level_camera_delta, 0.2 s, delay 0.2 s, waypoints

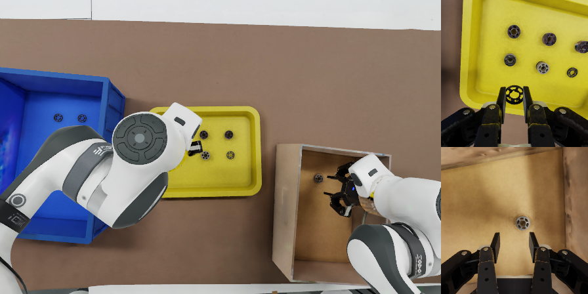R 340 787 -46, -17 99 5, 25 0 97, 43. L -79 711 35, 3 100 -1, 98 -3 22, 23. Camera 862, 4 100 8, 100 -4 0

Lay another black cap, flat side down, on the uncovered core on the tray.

R497513512500502502499 L546534509502513503477
